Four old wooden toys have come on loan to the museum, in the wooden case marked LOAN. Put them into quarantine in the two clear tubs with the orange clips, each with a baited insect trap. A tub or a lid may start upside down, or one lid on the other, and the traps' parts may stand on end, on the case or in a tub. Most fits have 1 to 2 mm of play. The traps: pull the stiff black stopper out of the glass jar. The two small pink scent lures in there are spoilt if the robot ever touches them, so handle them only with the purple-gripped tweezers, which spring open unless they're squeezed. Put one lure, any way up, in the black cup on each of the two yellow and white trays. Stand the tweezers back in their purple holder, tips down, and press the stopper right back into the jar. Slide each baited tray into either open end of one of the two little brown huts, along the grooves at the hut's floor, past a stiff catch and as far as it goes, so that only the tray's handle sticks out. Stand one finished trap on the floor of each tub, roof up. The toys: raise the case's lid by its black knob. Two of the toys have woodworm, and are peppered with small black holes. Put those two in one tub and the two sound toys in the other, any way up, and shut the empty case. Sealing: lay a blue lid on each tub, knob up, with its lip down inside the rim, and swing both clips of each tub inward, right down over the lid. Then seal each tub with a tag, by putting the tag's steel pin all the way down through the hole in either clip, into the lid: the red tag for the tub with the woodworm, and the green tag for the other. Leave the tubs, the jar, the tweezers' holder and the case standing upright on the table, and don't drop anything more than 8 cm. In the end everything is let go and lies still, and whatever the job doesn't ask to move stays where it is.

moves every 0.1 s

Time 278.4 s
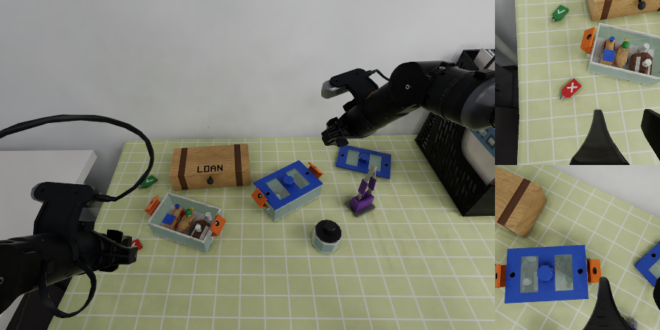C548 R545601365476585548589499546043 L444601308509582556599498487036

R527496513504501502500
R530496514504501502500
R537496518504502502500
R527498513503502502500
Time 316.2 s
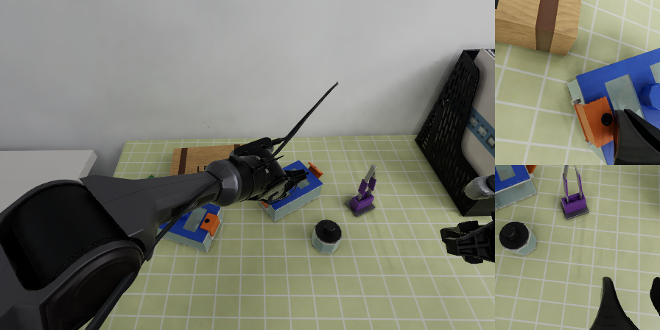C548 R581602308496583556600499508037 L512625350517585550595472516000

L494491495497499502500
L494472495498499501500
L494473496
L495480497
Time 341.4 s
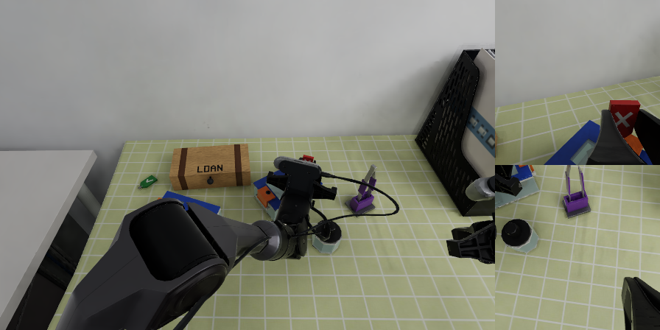C548 R581602307494583556599500510000 L532617363534514593594501466023

L503491499502499497490
L503491499502499497490
L503490499502499498490
L503492499
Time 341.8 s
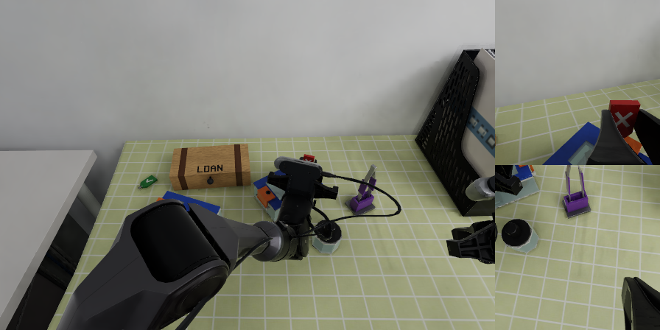C548 R581602307494583556599500510000 L533616363533513593594499466023

L502494500
L501496500
L500497500
L500498500
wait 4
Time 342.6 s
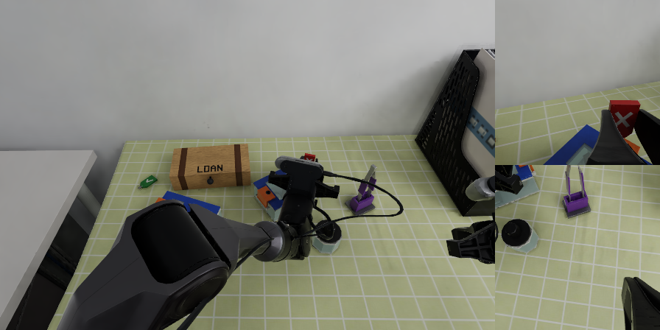C548 R581602307494583556599500510000 L533615363533512594594499467023

hold
L500499500500501499490
L501499500
L501502500
L500505500
L500504500
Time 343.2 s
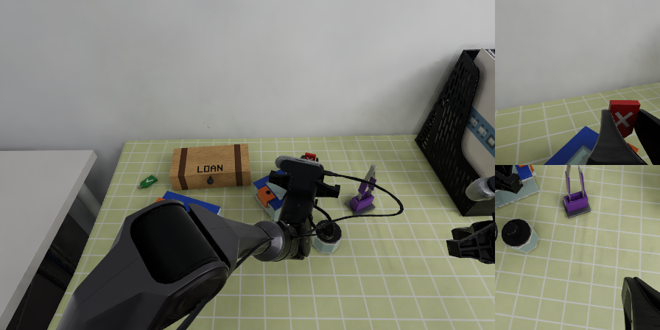C548 R581602307494583556599500510000 L533614363534512593594498466023

L500505500
L500505500
L500505500
L500505500
L500505500
L500505500
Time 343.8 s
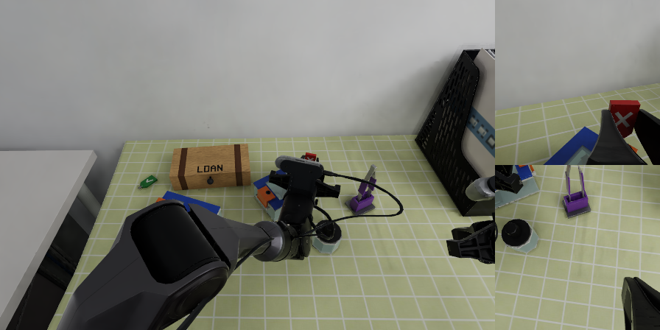C548 R581602307494583556599500510000 L533614363534512593594498466023

L499505500
L499503500
L499502500
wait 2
L499502500
L499504500
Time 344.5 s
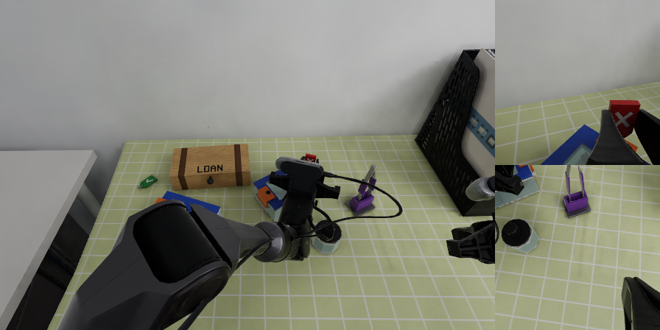C548 R581602307494583556599500510000 L534615363534512593594498466023

L500505500
L500505500
L500506500
L500507499499501500490
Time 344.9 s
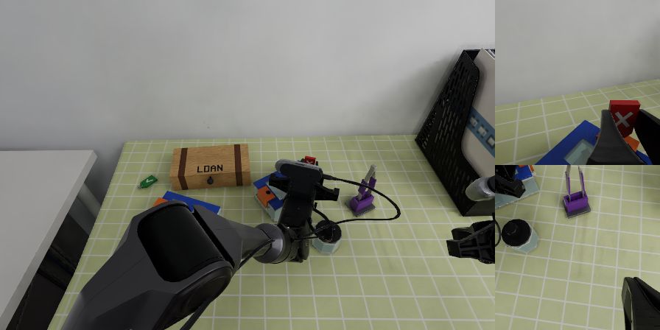C548 R581602307494583556599500510000 L533617363534512593594498466023

L500506499
L501507499
L501509499498501501490
L500509499
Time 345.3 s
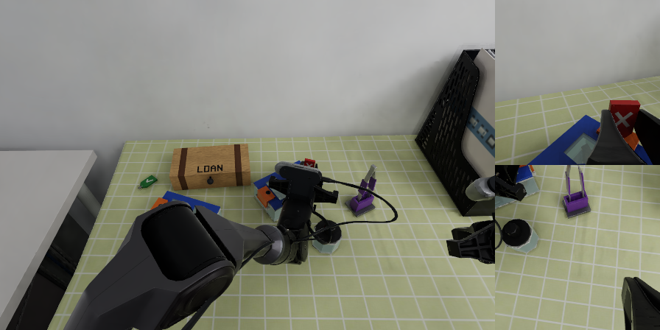C548 R581602307494583556599500510000 L533619362535513593594498465023

L501509499497501501490
L501512498497501501490
L501512498497501501490
L501512498497501501490
L501512499496501501490
L500500500500500500490
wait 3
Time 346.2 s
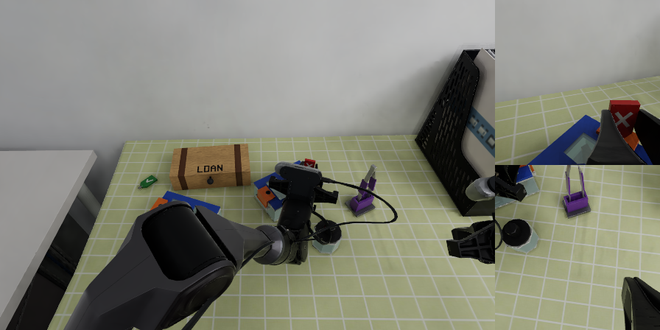C548 R581602307494583556599500510000 L533619362535512593594498465023

L500501500500500500518
L500501500500500500518
L500502500499500500513
L499502500
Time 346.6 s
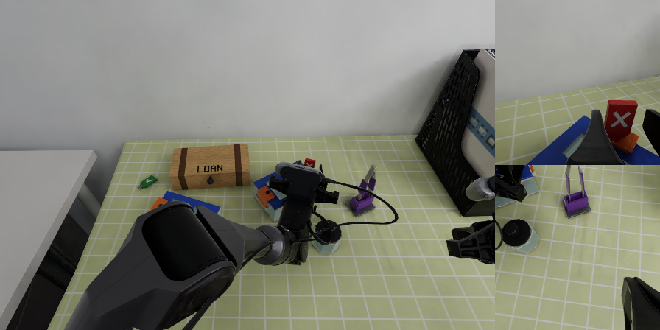C548 R581602307494583556599500510000 L534619362535512593594498465040

L499502500
L500502500
hold
L495489489
L491476479
L482465476498500501500
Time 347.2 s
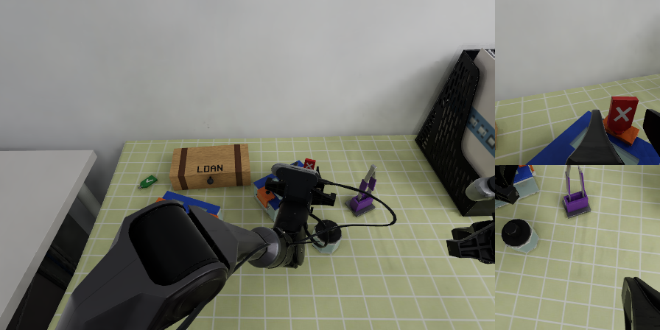C548 R581602307494583556599500510000 L531616359535514593594498465040

L478456478497501502500
L470469491493503505500
L464485502490504507500
L460497511488504508500
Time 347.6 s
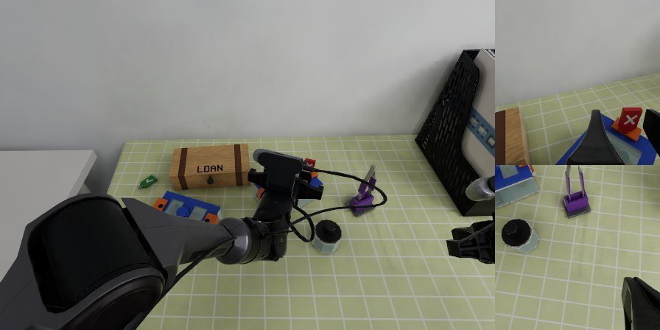C548 R581602307494583556599500510000 L521608356536524590593499463040

L462503517487504509500
L466504521487505510500
L472504521488505510500
L472502522489505510500
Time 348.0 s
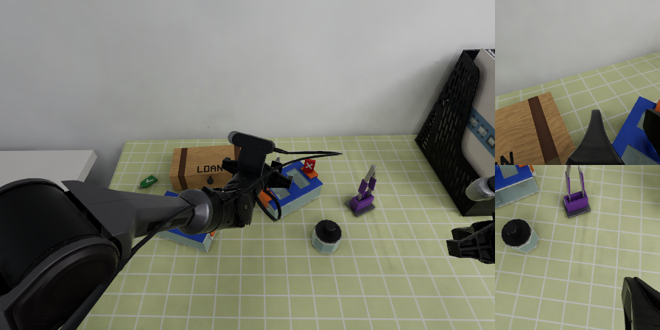C548 R581602307494583556599500510000 L508612363535542584592502461040

L471499523490505509500
L470497523490505509500
L466496520490506509500
L464494517490506509500
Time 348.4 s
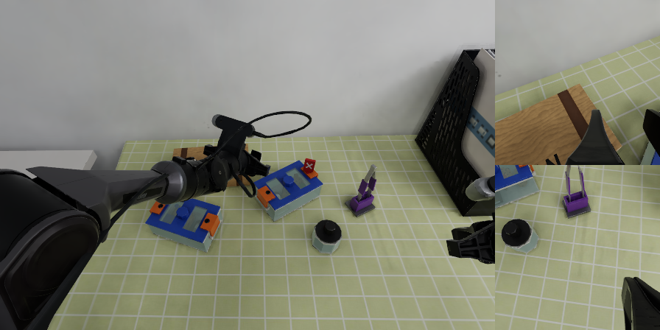C548 R581602307494583556599500510000 L497614370534557575590505456040

L461494515490506509500
L475492510494504506500
L474491506494505506500
L469491505493505506500
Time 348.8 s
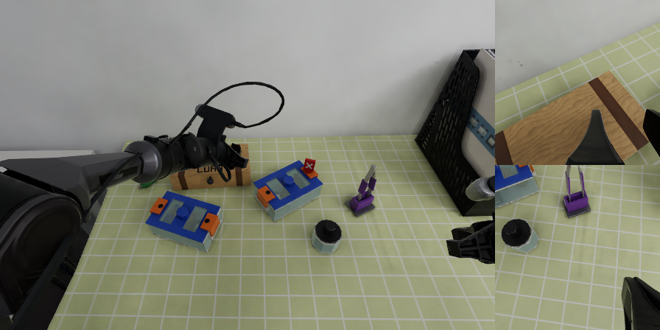C548 R581602307494583556599500510000 L486615373532567567588506452040

L462490505491506507500
L471489504494504504500
L471489501494505504500
L468489498494505505500
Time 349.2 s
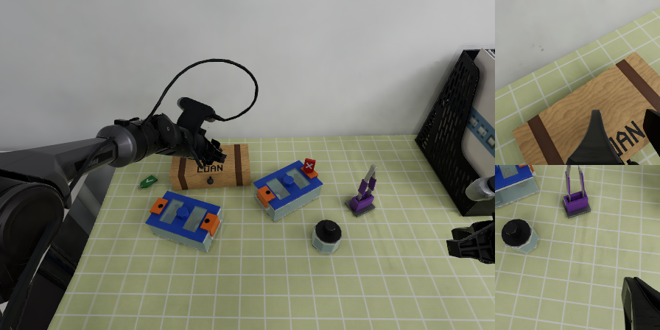C548 R581602307494583556599500510000 L475615374531575558586505448040

L462488496492506506500
L471488498495504504500
L471489496495504504500
L468489493494505504500
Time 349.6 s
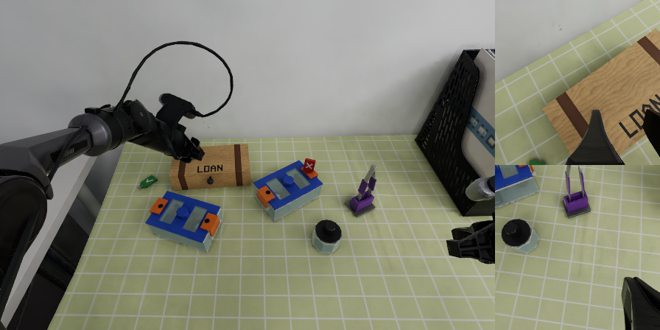C548 R581602307494583556599500510000 L464614373529582550584503446040

L462489490492506505500
L471489493495504504500
L471493493495504504500
L468497493493504504500
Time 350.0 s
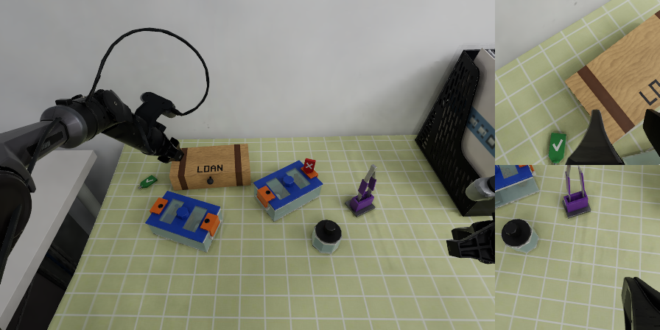C548 R581602307494583556599500510000 L453613370528587542582501443040

L462501491491505505500
L471501493494504504500
L474511495494504504500
L474519497493504504500
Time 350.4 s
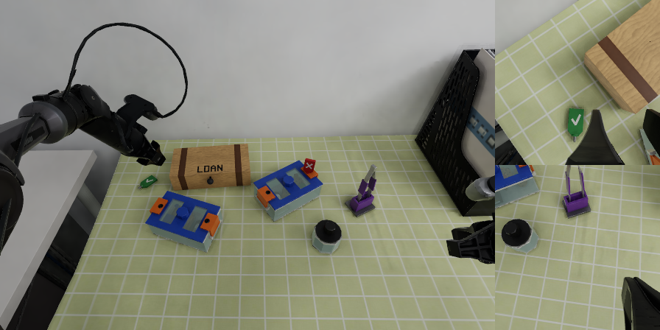C548 R581602307494583556599500510000 L443616368525591534581500441040

L472523498492505504500
L477517499494504503500
L482514500496504503500
L487513502497503503500
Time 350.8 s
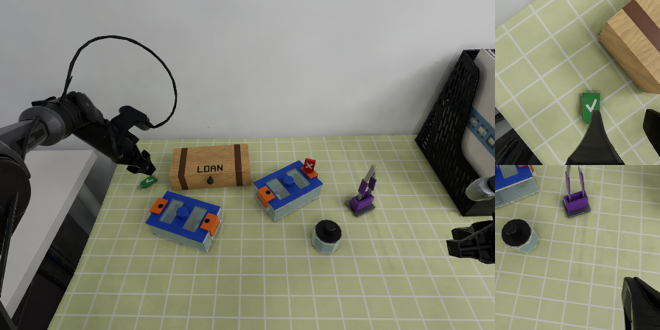C548 R581602307494583556599500510000 L436623368523594526579497439040

L488513503497503503500
L489511503498503502500
L490509502498503502500
L492506502499502502500
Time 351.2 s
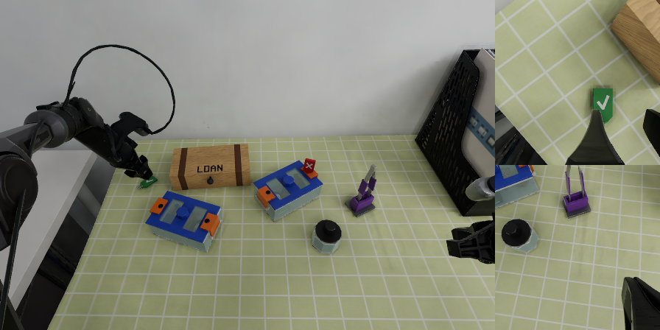C548 R581602307494583556599500510000 L433628368522595523578497438040

L493505502
L494504502499502501500
L494504502
L494504502499502502500
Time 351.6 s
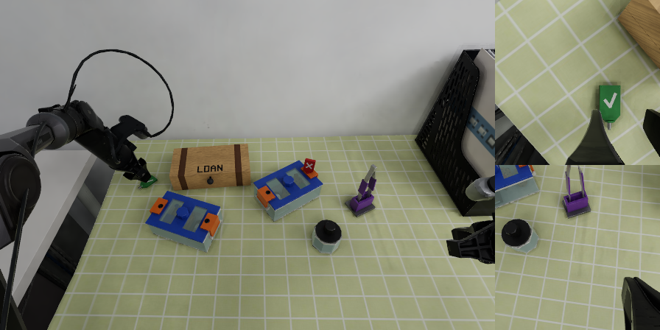C548 R581602307494583556599500510000 L431630368521595521578497438040

L495501502
L497499502
L499497501
L499497501
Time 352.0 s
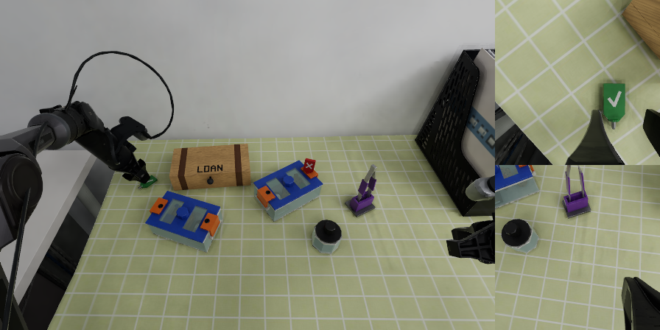C548 R581602307494583556599500510000 L430631369520596521578497437040

L499497501
L499497501
L499498501
hold
hold
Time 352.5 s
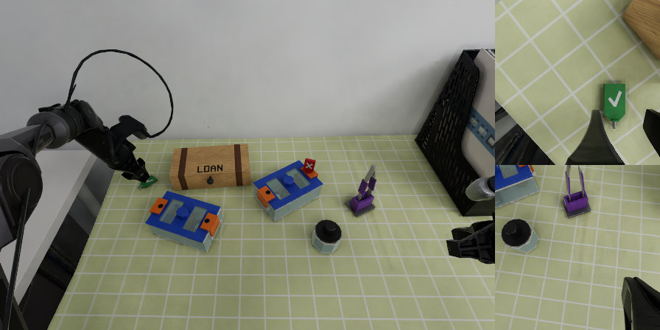C548 R581602307494583556599500510000 L430630369520596521577498437040

hold
hold
L503507501
L504513502500501499500
L505516503
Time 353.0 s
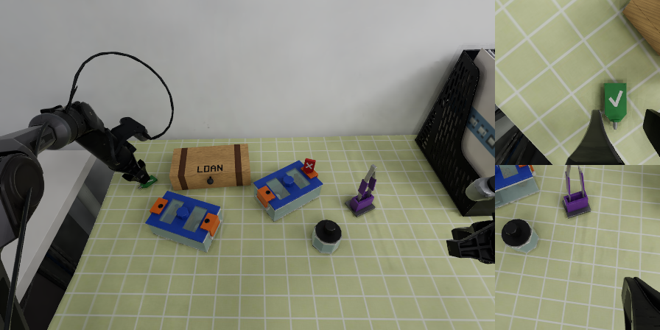C548 R581602307494583556599500510000 L430632368520596519577497436040

L506516503
L506511503
L506509503
L507509503
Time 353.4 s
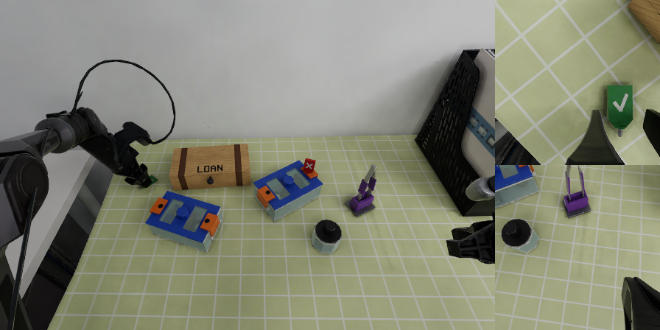C548 R581602307494583556599500510000 L430636369520596519577497436040

L507510503
L507511503
L507510503
L506507502
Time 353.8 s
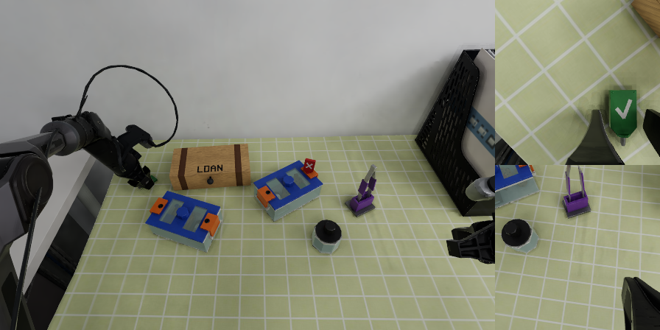C548 R581602307494583556599500510000 L431638369520596519577497436040

L506505502
L505503502
L505502501
L505502501
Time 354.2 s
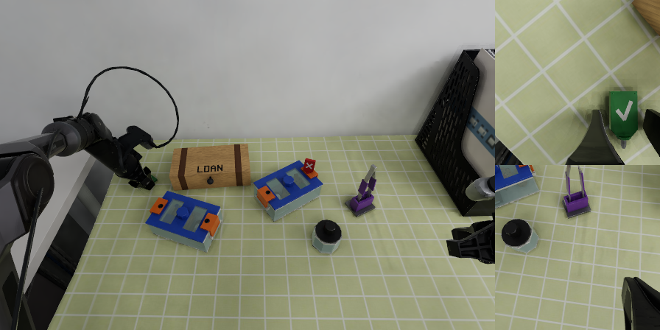C548 R581602307494583556599500510000 L431639369520596519577497436040

L505502501
L504501502
L503500501
hold
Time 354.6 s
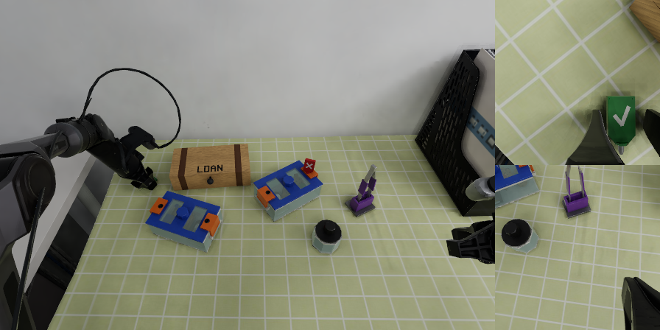C548 R581602307494583556599500510000 L432639370521596520577497436040

hold
hold
hold
L500499500501500499471
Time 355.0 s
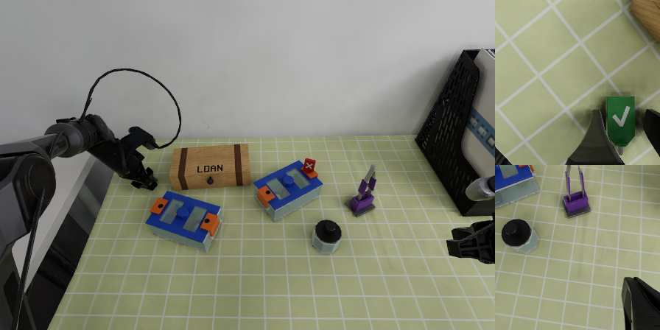C548 R581602307494583556599500510000 L432640370521596520577497436034

L500499500501499499471
L499499500500500500484
L498499500500500500489
L498499500500500500489
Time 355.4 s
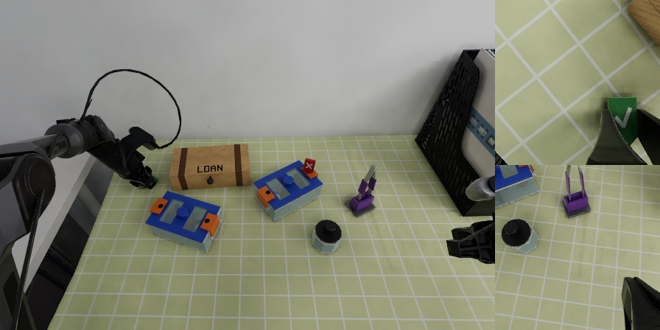C548 R581602307494583556599500510000 L433640370522595521577496436023

L498499500500500500489
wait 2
L500488500
L500477500
L499461497500498501490
L499450493500496500490
L502449479499489500490
